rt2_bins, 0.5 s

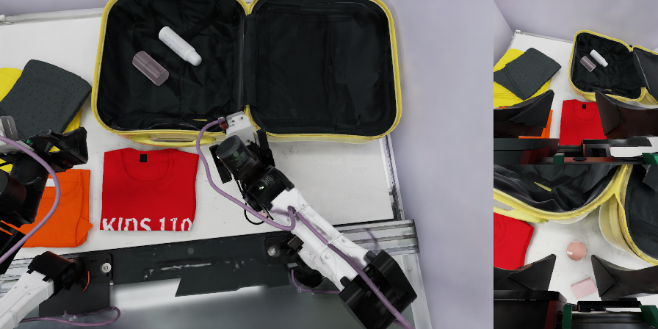R 245 -163 78, 62 14 -78, 23 -97 1, 76. L 294 207 254, 96 -7 -28, -1 -97 23, 91. Camera 66 -159 885, 20 -2 -98, -10 -100 0

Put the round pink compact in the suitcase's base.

0 121 122 114 125 132 125 39 128 128 128 128 128 128 0
